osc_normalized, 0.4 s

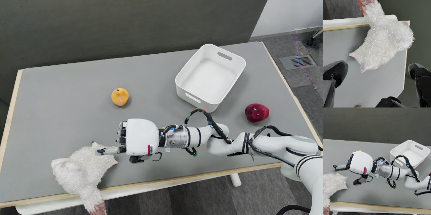R 303 337 160, 21 68 -70, 18 68 71, 93, tips 28 12 151, 27 136 163, 0 67 90, -19 65 80, -38 66 75. Camera 88 271 758, 47 -16 -87, -32 -95 0

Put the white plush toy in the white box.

[-0.181, 0.175, -0.019, -0.129, -0.319, 0.252, -1.00, 0.000, 0.000, 0.000, 0.000, 0.000, 0.000, 0.000, 0.000, 0.000, 0.000, 0.000, 0.000, 0.000, 0.000, 0.000]
